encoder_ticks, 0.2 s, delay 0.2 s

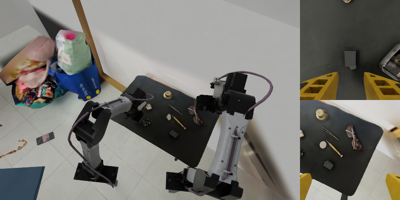R joints -13 77 98 -83 -6 -11, 275 -275 323, 48 0 -88, -1 -100 -1, 94. L joints -26 108 66 -40 0 -2, 322 73 31, 14 -6 -99, -42 -91 0, 31. Camera -100 -32 930, 53 3 -85, 9 -100 2
1899,2919,3161,1099,1979,1924,94,1752,3273,2800,1590,2051,2031,31

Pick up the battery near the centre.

1899,2919,3161,1099,1979,1924,94,1757,3281,2820,1588,2050,2022,31
